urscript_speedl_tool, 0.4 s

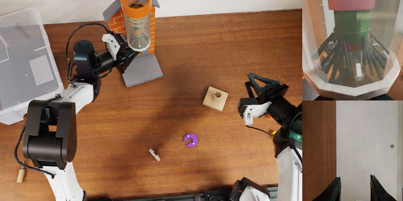R 290 652 318, -47 24 85, -4 -97 26, 31. L -44 704 466, 85 8 52, 52 -2 -85, 21. Camera 893, 0 93 37, 100 0 0

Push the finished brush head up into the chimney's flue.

speedl(in_tool([0.000, 0.000, 0.000, 0.00, 0.00, 0.00]), a=5) # right
rq_move(175) # right
speedl(in_tool([-0.014, 0.001, 0.000, -0.01, -0.01, -0.02]), a=5) # left
rq_move(164) # left
